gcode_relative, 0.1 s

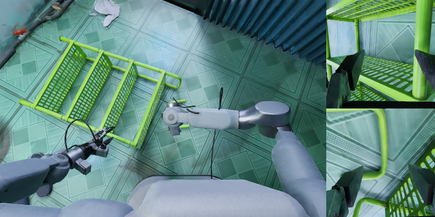R 386 60 110, 26 3 -97, -10 100 0, 61. L 266 353 240, 53 -49 -69, -67 25 -69, 67. Camera 159 103 1103, 26 0 -97, -1 -100 0

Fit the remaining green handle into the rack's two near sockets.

T1 G91 G1 X-0.4 Y0.1 Z-0.1 A0.0 B0.0 C0.0 S62.4
T2 G91 G1 X-3.9 Y2.1 Z0.0 A-0.1 B-0.3 C0.0 S67.7
